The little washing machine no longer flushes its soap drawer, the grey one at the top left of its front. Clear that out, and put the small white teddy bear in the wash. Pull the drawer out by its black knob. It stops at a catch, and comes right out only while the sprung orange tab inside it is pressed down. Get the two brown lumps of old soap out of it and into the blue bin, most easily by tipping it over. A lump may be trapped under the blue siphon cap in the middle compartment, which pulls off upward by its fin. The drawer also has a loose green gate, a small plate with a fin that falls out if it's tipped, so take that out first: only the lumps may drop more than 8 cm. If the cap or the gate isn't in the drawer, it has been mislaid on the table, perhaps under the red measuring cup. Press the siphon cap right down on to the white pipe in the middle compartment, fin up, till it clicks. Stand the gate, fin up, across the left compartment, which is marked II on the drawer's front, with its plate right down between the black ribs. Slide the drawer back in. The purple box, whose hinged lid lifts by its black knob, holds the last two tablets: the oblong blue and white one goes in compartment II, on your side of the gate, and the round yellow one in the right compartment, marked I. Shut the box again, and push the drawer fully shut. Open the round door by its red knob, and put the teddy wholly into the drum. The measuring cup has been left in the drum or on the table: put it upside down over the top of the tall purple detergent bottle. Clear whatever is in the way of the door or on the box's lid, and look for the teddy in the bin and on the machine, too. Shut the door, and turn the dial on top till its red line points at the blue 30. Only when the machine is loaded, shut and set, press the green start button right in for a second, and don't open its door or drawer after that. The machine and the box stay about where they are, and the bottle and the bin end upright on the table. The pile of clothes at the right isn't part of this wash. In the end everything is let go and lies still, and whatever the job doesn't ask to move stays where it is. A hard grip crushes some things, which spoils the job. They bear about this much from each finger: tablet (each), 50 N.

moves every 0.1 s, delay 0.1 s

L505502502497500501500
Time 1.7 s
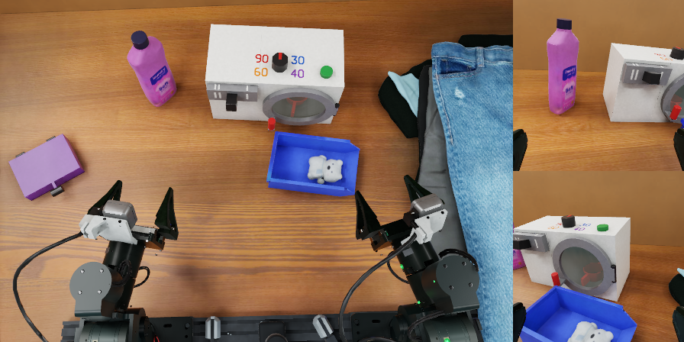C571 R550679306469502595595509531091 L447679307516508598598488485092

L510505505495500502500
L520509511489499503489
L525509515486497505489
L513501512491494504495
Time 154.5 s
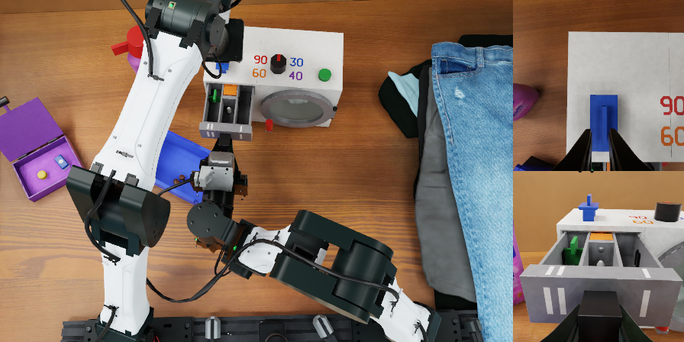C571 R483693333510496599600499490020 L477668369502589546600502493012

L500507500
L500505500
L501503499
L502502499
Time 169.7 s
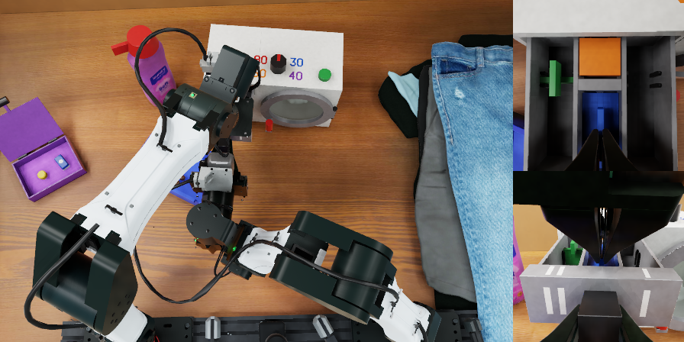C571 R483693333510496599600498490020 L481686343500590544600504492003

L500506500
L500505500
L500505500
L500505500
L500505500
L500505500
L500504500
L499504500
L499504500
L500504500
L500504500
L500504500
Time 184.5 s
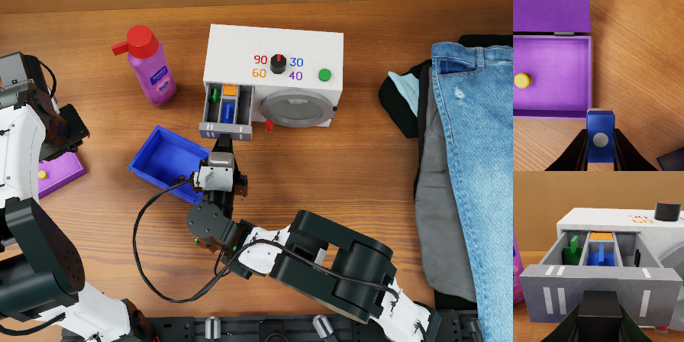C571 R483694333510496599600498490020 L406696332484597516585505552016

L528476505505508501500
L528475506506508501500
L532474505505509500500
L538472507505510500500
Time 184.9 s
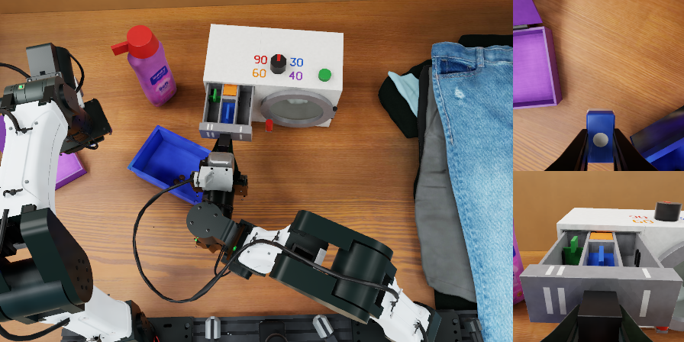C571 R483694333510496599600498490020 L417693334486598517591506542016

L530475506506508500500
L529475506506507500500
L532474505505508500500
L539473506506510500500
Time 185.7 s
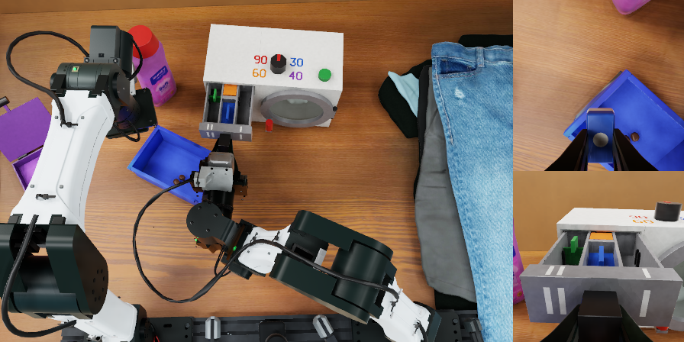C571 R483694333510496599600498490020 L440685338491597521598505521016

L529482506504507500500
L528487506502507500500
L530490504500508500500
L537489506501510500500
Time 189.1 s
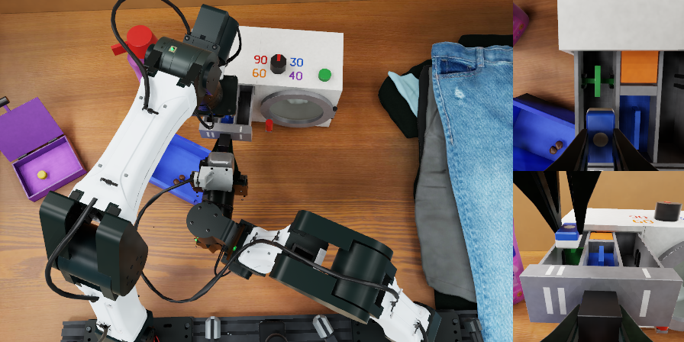C571 R483694333510496599600498490020 L474681346499596528600503492016

L497512493
L497509493
L497506493
L497504494
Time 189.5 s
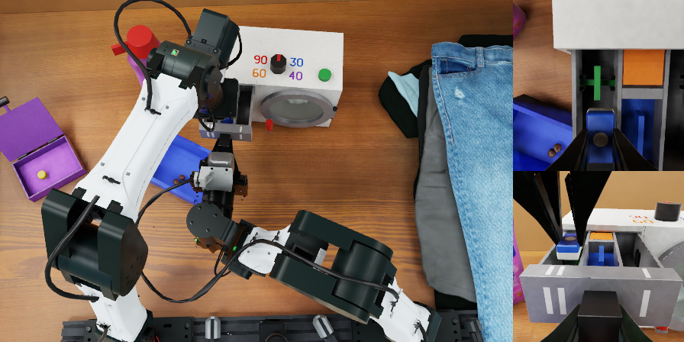C571 R483694333510496599600498490020 L474683346499596527600503492016

L497504494
L497504494
L498502495
L499499496
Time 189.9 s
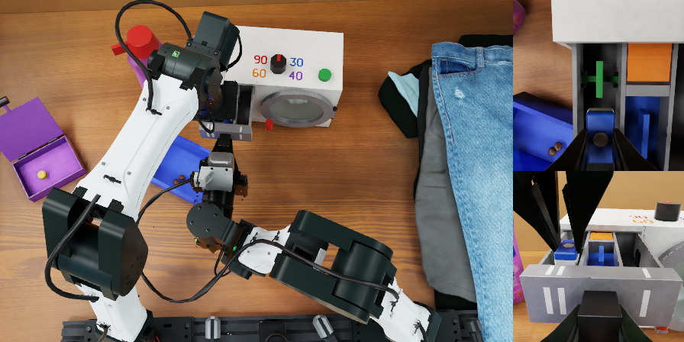C571 R483694333510496599600498490020 L474685345498597526600504492016

L500497497
L500495499
L500495499
L500496499
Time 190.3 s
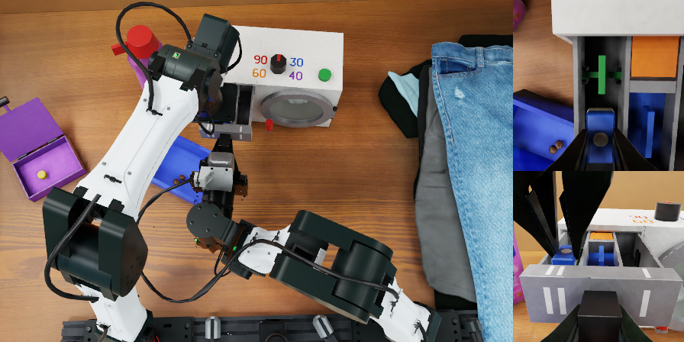C571 R483694333510496599600498490020 L473685344498597525600504492016

L500497500
hold
hold
hold
L500500500500500500514
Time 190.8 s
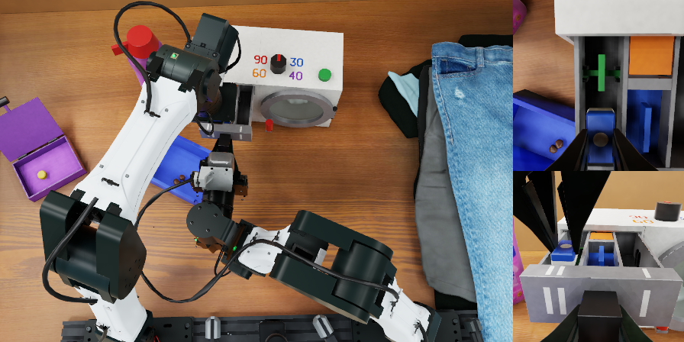C571 R483694333510496599600498490020 L473684344498597526600504492016

L500500500500500500509
hold
hold
hold
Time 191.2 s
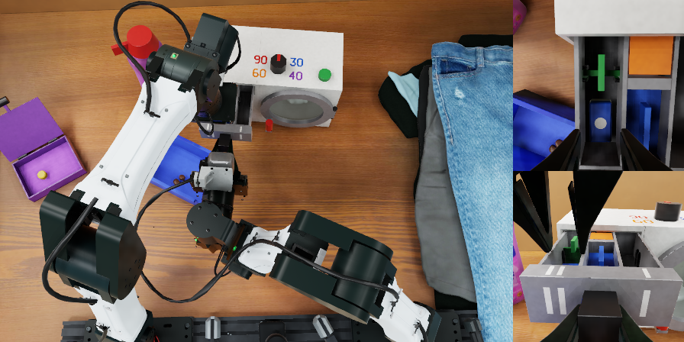C571 R483694333510496599600498490020 L473684344498597526600504492025

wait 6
L500495500
L500490500
L491483499500498500500
L483478501502496499500
L471483499502494499500
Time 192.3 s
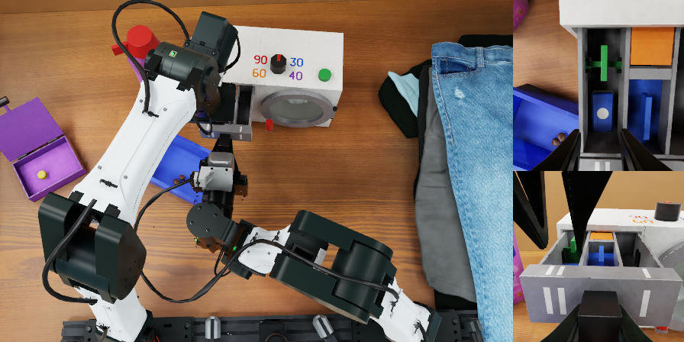C571 R483694333510496599600498490020 L472682342498597523600504492025

L460486498503492499500
L457492494502492500500
L457503492500492501500
L458510493500492501500
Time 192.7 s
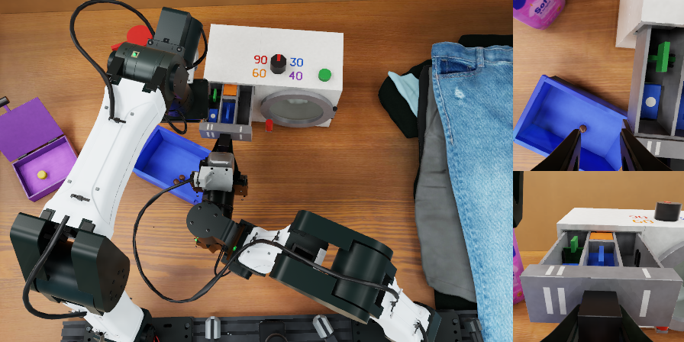C571 R483694333510496599600498490020 L457679340496596526600504503025

L457513492500492500500
L468509493500494500500
L469509493500494500500
L467512494500494500500
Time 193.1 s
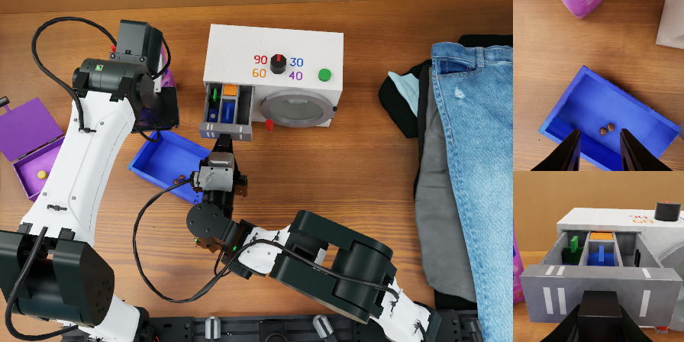C571 R483694333510496599600498490020 L447682338494596526599504510025

L460516492499492500500
L469513493499494500500
L470512493500494500500
L468513493501494500500
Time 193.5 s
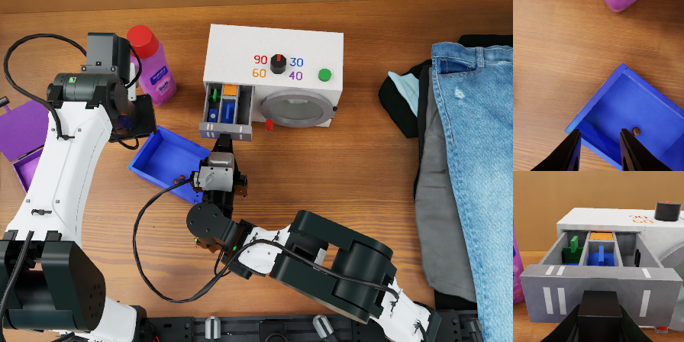C571 R483694333510496599600498490020 L436686336492597525598504518025

L460516491500492500500
L469513493499494500500
L470513493499495500505
L468514493500494500505
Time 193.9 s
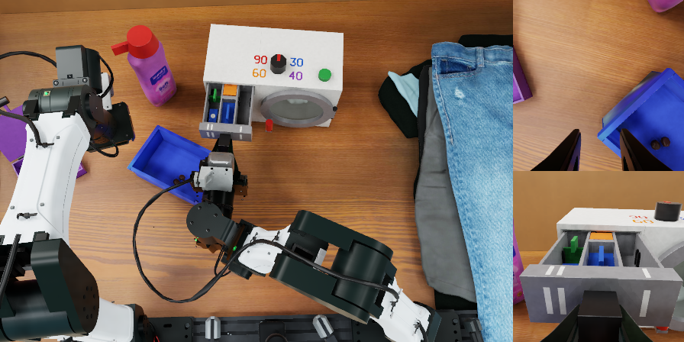C571 R483694333510496599600498490020 L424691333489596524596504527028

L461518490499492500500
L470514492499494500500
L471514493499495500500
L468516493500494500500
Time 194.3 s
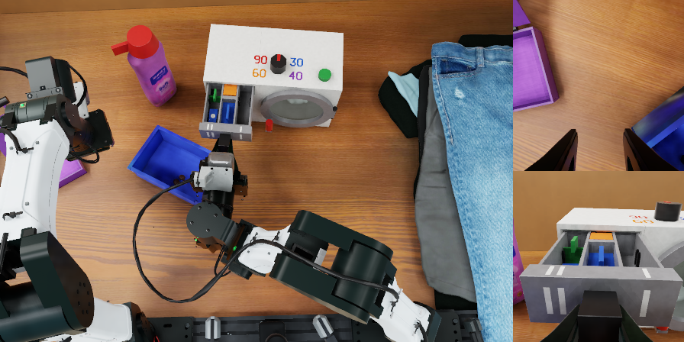C571 R483694333510496599600498490020 L414694331487596524594504534029

L461521490499492499500
L471519490498494499500
L472521491497495499500
L470525492496495498500
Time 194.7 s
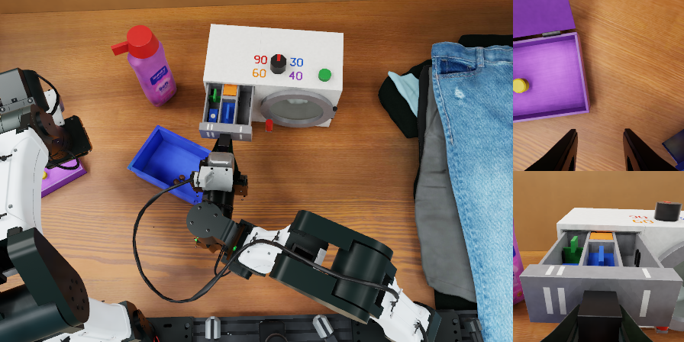C571 R483694333510496599600498490020 L404696328484595525591504541029

L462529490496493498500
L471527491496494498500
L475524491496495498500
L477523492497496498500
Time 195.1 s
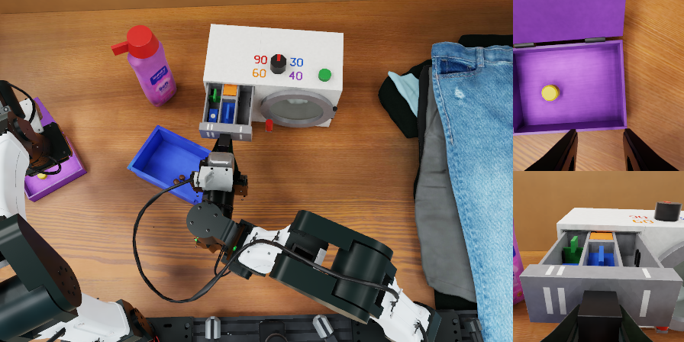C571 R483694333510496599600498490020 L393701326482596523588504548029

L475523492497495498500
L479522493497496498500
L484520494497497497500
L488517496498497498500
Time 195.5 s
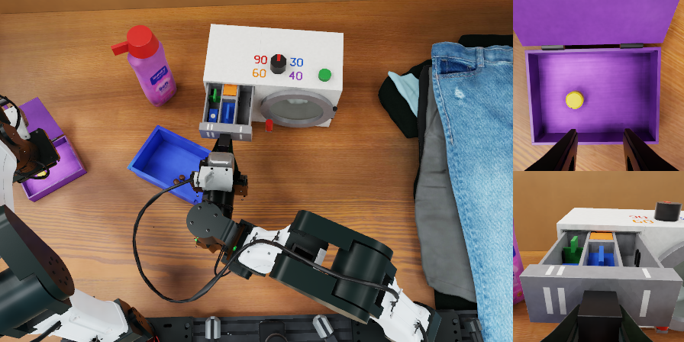C571 R483694333510496599600498490020 L386705324482596522585504552029

L489515497498498498500
L489514498498498498500
L489515497498498498500
L488513498498497498500
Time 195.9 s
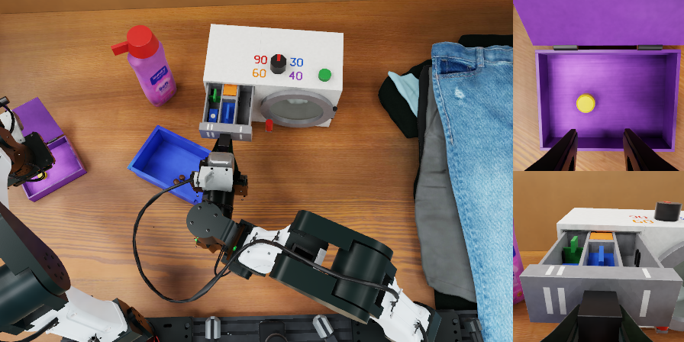C571 R483694333510496599600498490020 L383707323482596521584504554029

L488512499499497499500
L489511500
L492509501
L494508501
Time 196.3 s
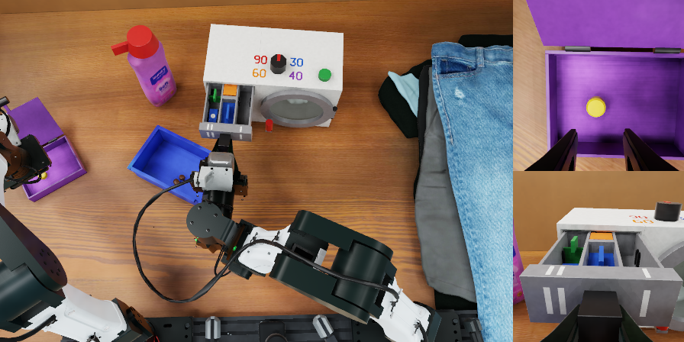C571 R483694333510496599600498490020 L382708322481596520583504555029

L495508501
L495508501
L495508501
L496506501
L497501502
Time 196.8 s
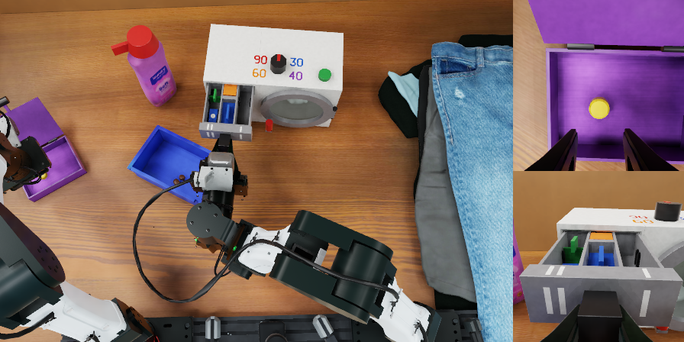C571 R483694333510496599600498490020 L381710322483597519583504556029

L497498503
L498498502
hold
hold
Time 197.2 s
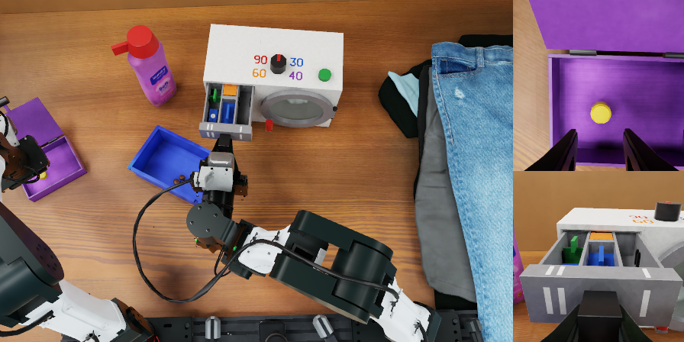C571 R483694333510496599600498490020 L380710322482596520583504556029

hold
L500509501499499499500
L500515501500497499500
L500517501499497499500
L503517497499497499500
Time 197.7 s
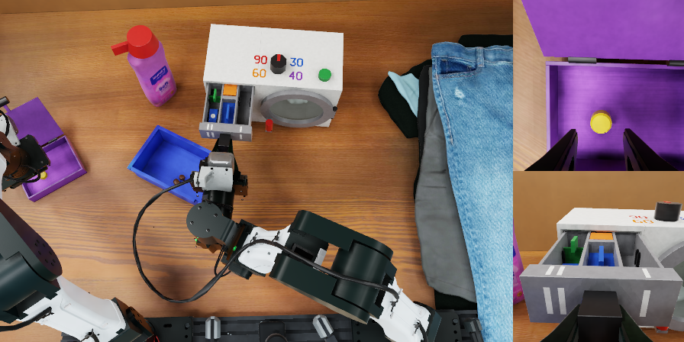C571 R483694333510496599600498490020 L379712324481596521582504556029

L505518494498497499500
L506518492497497498500
L507519491496498498500
L507518491497498498500
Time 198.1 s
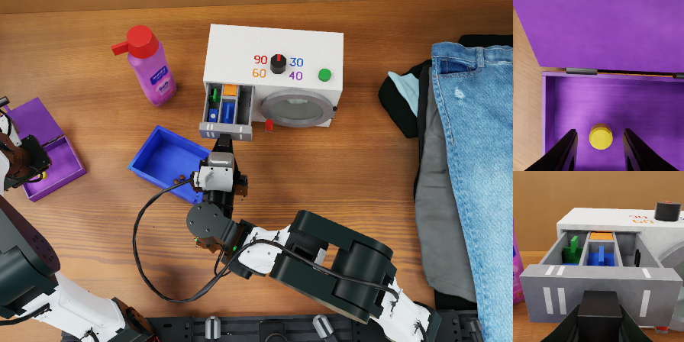C571 R483694333510496599600498490020 L378715325481596522582504557029

L507518491497498498500
L507518490496498498500
L507516491496498498500
L507513491497498498500
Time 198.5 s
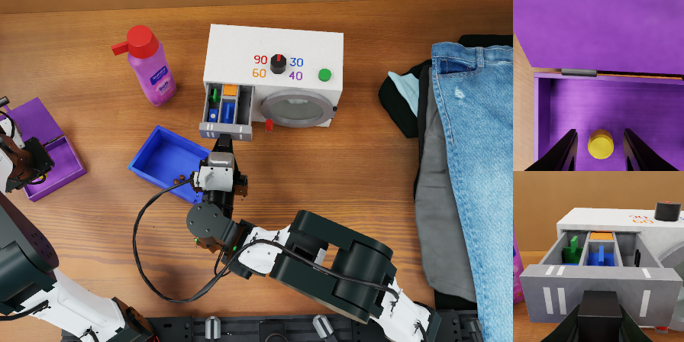C571 R483694333510496599600498490020 L378718325481596521582503558029

L507510491497498498500
L507509491497499498500
L507508491497499499500
L507508491497499498500
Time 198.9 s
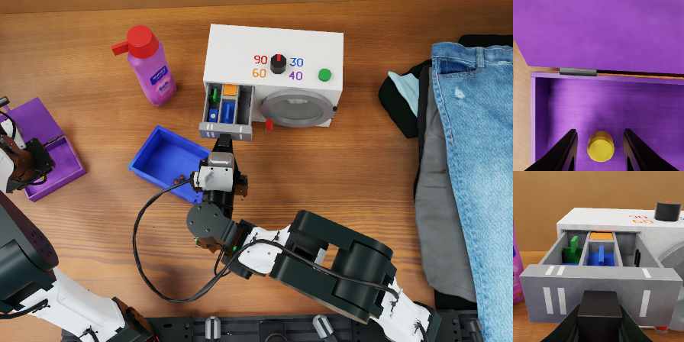C571 R483694333510496599600498490020 L379719324481596521582503558029

L505506493
L503502497
L502501498
L502500499
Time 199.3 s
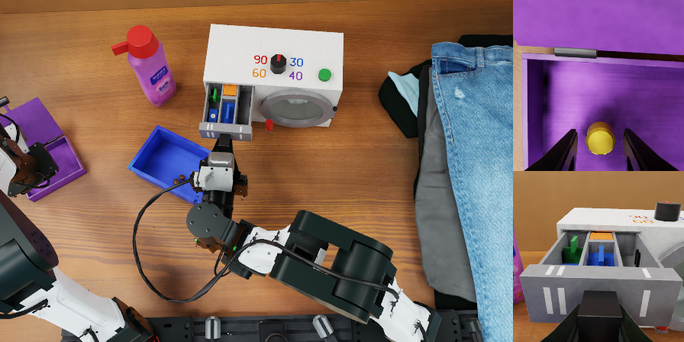C571 R483694333510496599600498490020 L380720323482597519581503558029

hold
hold
L500500499500500500495
L500500499500500501495
L500499500500500501492
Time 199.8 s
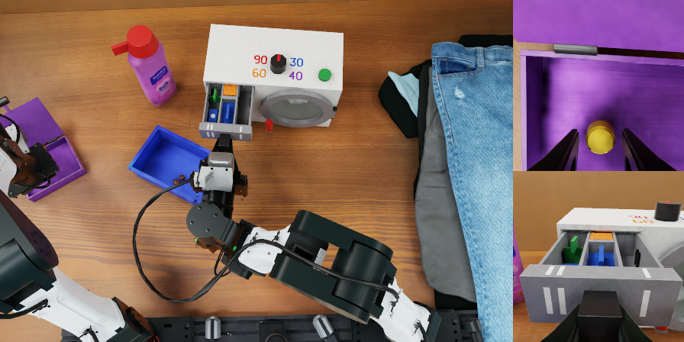C571 R483694333510496599600498490020 L380721322483597519581503559026

L499498501500500501492
L498497501500500501492
L498497501500500501492
L498497501501500501494
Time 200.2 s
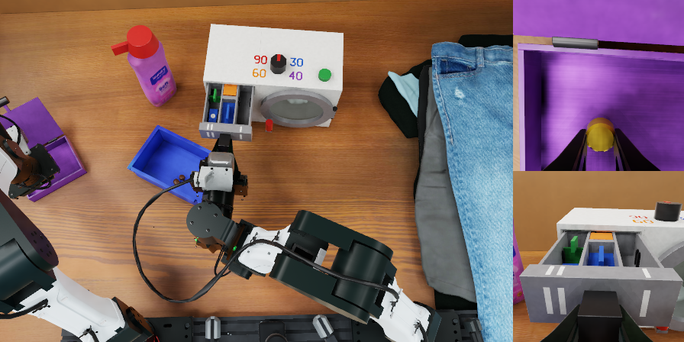C571 R483694333510496599600498490020 L380721322483597518581503559017

L498497502501500501495
L499497502500500501495
L499498502500500501506
L498497502
L499498502
L499498502
L499498502
L499498502
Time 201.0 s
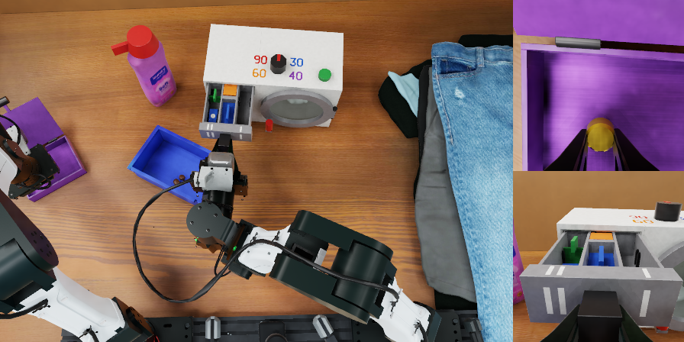C571 R483694333510496599600498490020 L380721322482597518581504559017

L499498502
L500498502
hold
hold
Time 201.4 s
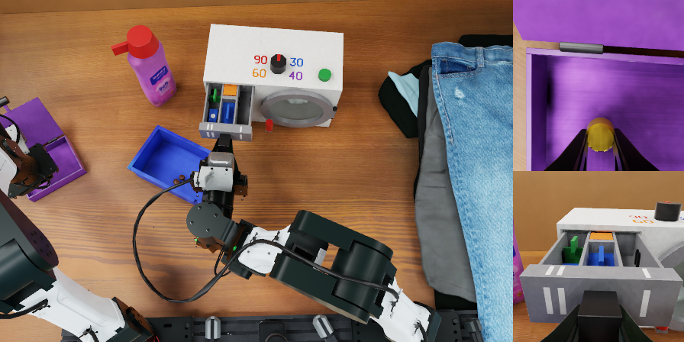C571 R483694333510496599600498490020 L380720322481597518581504559017

hold
L501493501
L501487501
L500472502
L498458503
L505448506504502502500
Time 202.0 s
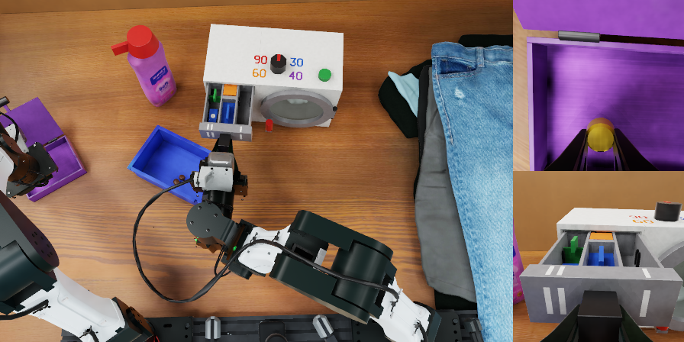C571 R483694333510496599600498490020 L381713321484598515581504559017

L513447509505503502500
L525459509504505502500
L532470509503506501500
L536477506502507500500
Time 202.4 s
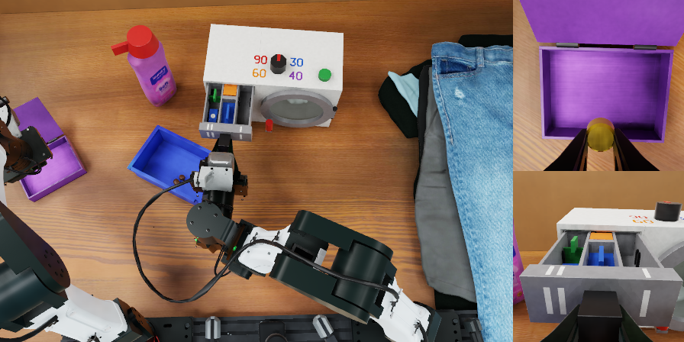C571 R483694333510496599600498490020 L390700324484597519585504553017

L523484503502504501500
L523484503502504501500
L529485502501504500500
L537484503500506500500
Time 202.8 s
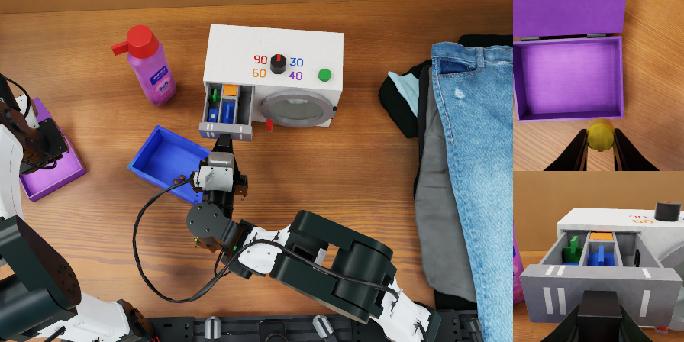C571 R483694333510496599600498490020 L398696326485597520588504548017

L528485504501505501500
L526484504502504501500
L528483504502504501500
L535481505502506501500
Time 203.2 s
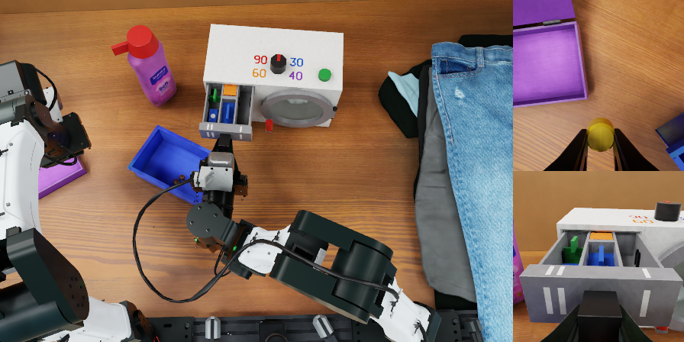C571 R483694333510496599600498490020 L409692327487597520591504541017

L527483505502504501500
L526484505502504501500
L529485505502504501500
L536485506502506501500
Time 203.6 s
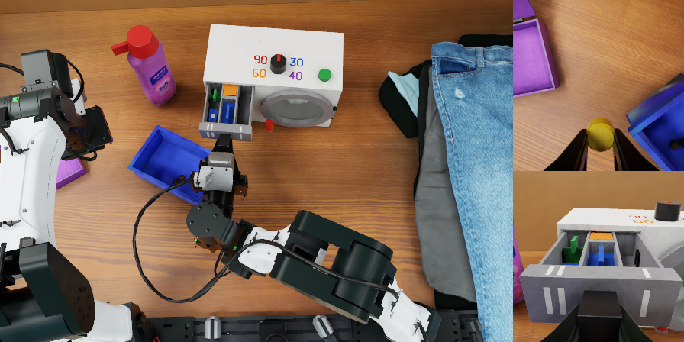C571 R483694333510496599600498490020 L420688329489597521594504533017

L527486505502504501500
L527487505502503501500
L530488506502504501500
L537488507502505500500
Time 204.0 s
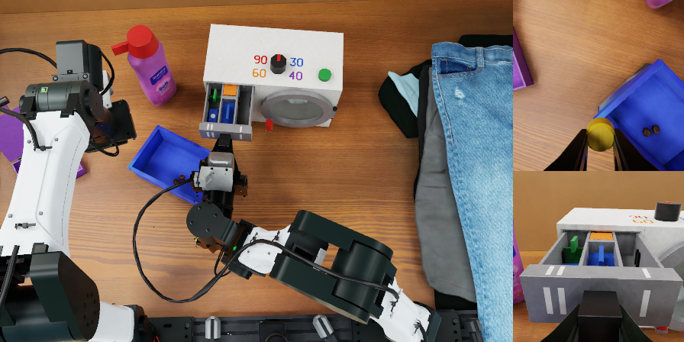C571 R483694333510496599600498490020 L434683332490597524597504525017

L527491506501503500500
L526493506500503500500
L530495506499504501500
L537497508499506501500
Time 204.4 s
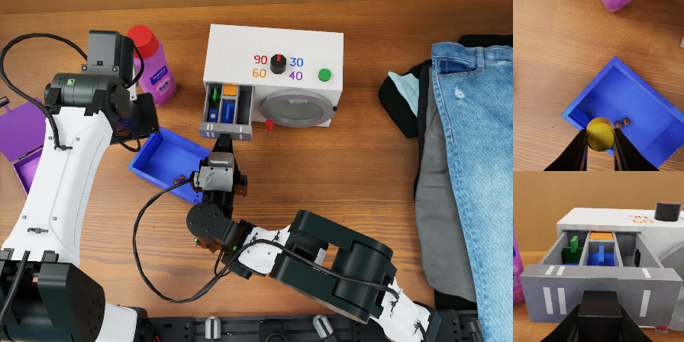C571 R483694333510496599600498490020 L443679334492596526598503519017

L528502507498504501500
L527502507498503501500
L530500507498504501500
L537498509498506501500
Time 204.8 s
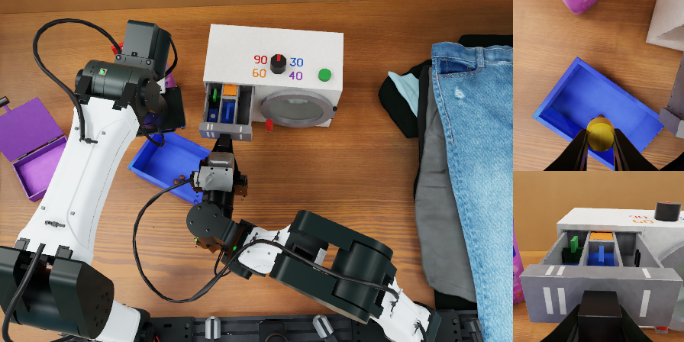C571 R483694333510496599600498490020 L455676336494596527599503512017

L528501507498504501500
L528504508498504501500
L531505508498504502500
L538504510499506501500
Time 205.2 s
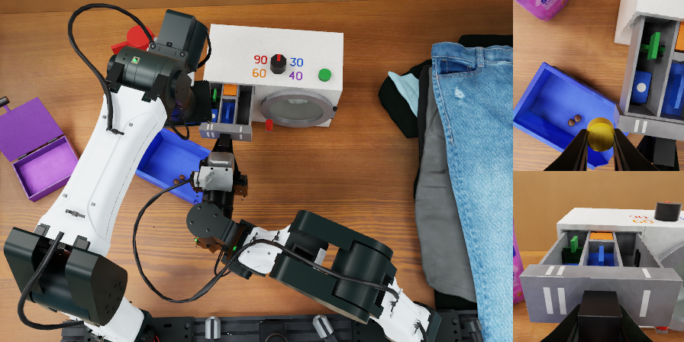C571 R483694333510496599600498490020 L467674338496596527600502505017

L528506508498504501500
L524509508498503502500
L522511509498503502500
L523513509498504502500
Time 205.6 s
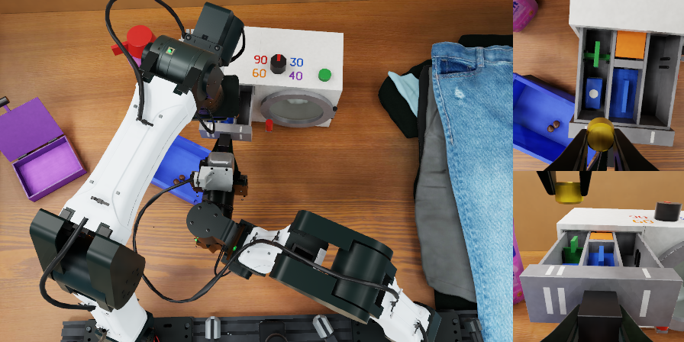C571 R483694333510496599600498490020 L478673341498596528600502498017

L520514507498504502500
L515513506498503502500
L511511505498501502500
L509511505498501502500
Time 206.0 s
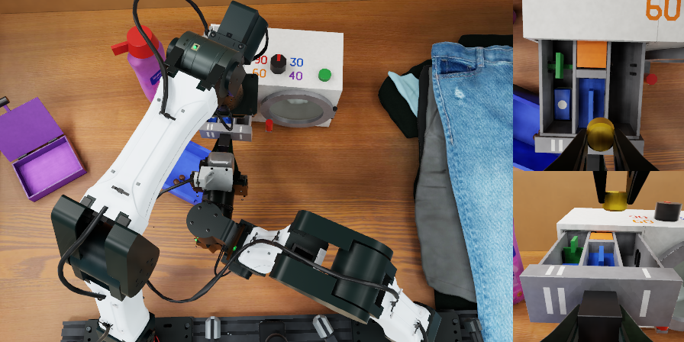C571 R483694333510496599600498490020 L484674343499596528600502494017

L507512504
L507513504498501502500
L507513504498501502500
L508513505498501502500
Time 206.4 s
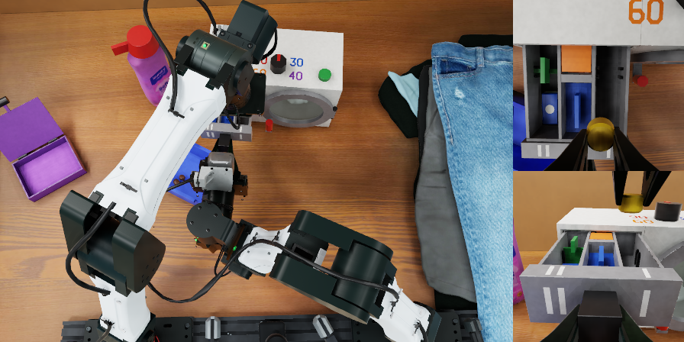C571 R483694333510496599600498490020 L486675343500596528600502493017

L507512505498501502500
L504512504498501502500
L501511502498500502500
L499511502498500502500
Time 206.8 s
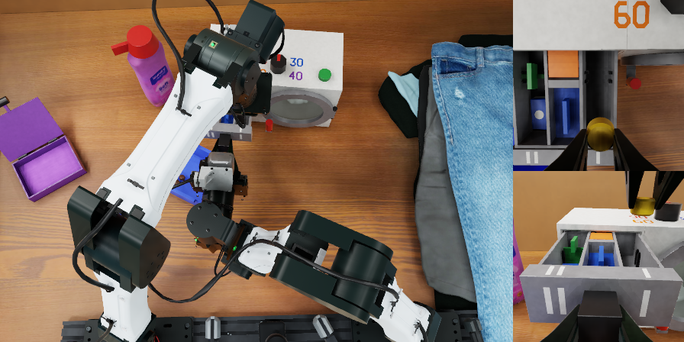C571 R483694333510496599600498490020 L488675344500596528600502492017

L499511502498500502500
L499511502498500502500
L499511502498500502500
L499510502
L499508501
L499504501
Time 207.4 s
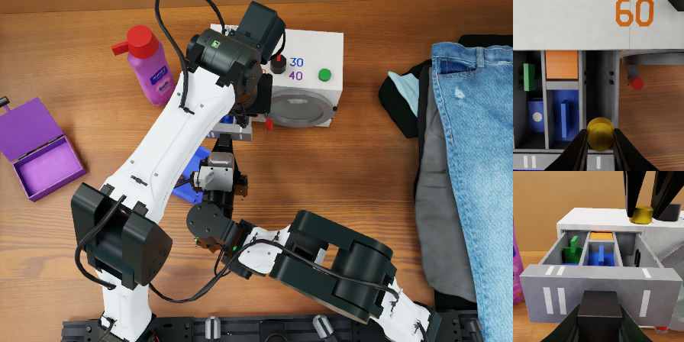C571 R483694333510496599600498490020 L488677344499596527600503492017

hold
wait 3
L499506500
L499510500
L499510498
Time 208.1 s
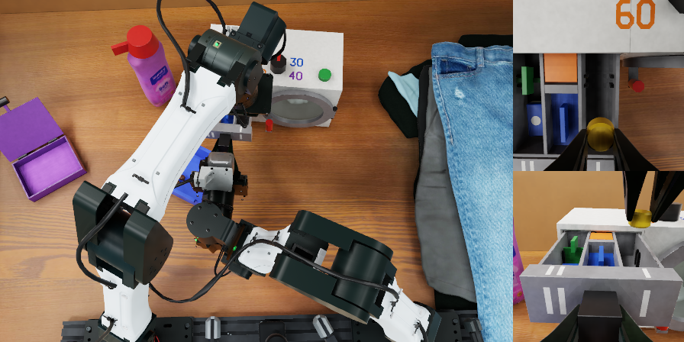C571 R483694333510496599600498490020 L488679345499596527600504492017

L499508497
L499506498
L498506497
L498505497
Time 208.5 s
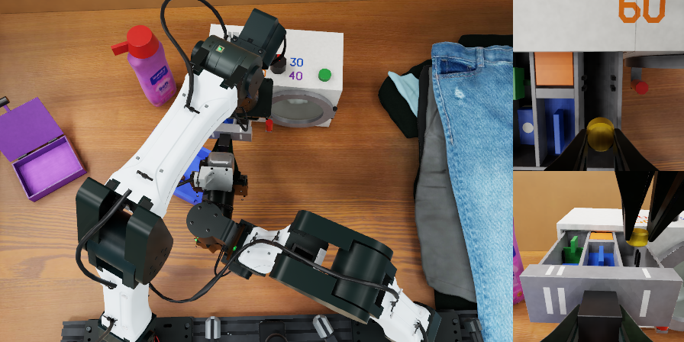C571 R483694333510496599600498490020 L488683345498597526600504492017

L498504498
L499503498
L499500497
L500497496
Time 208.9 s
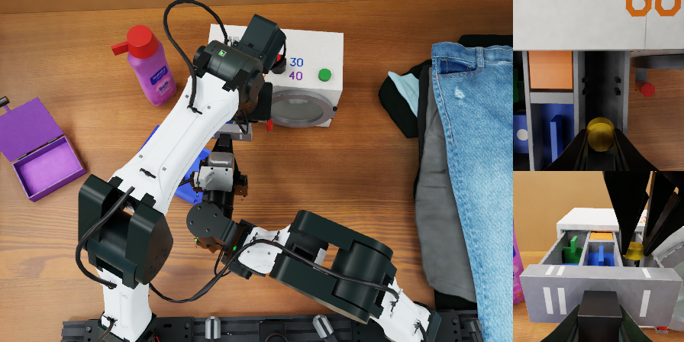C571 R483694333510496599600499490020 L488685345497597526600505492017

L500496496
L500496496
L500496496
L499496497
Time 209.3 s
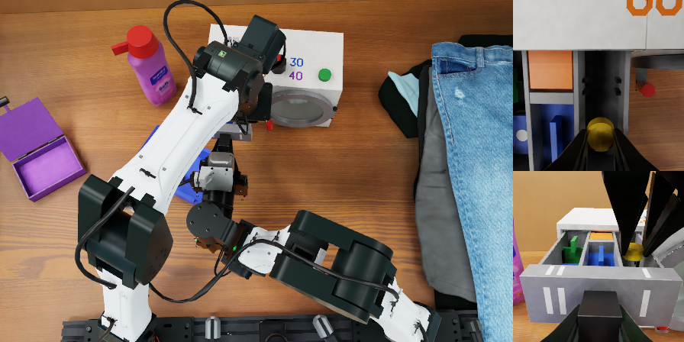C571 R483694333510496599600499490020 L488685345497596526600505492017

L500496497
L500497497
L500497497
L500497497
